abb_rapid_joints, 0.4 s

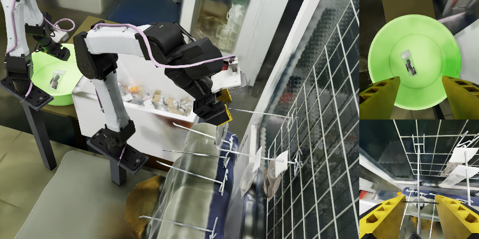R joints -90 74 99 -70 -23 -18, 65 -528 715, 40 -66 -64, -87 -49 -3, 54. L joints 33 115 34 15 10 21, 294 380 252, 44 8 -89, 16 -99 -1, 77. Camera -490 -666 1300, 59 28 -76, 54 -83 12
T_ROB_R: MoveAbsJ [-89.8,73.8,99.3,-69.6,-23.4,-18.5], vmax, fine, tool0;
T_ROB_R: g_MoveTo 54.4;
T_ROB_L: MoveAbsJ [32.9,114.7,34.5,15.4,9.8,21.2], vmax, fine, tool0;
T_ROB_L: g_MoveTo 77.2;

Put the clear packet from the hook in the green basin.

T_ROB_R: MoveAbsJ [-94.8,69.1,102.1,-80.1,-25.8,-23.5], vmax, fine, tool0;
T_ROB_R: g_MoveTo 48.8;
T_ROB_L: MoveAbsJ [30.3,100.9,32.6,4.2,14.4,25.6], vmax, fine, tool0;
T_ROB_L: g_MoveTo 77.8;
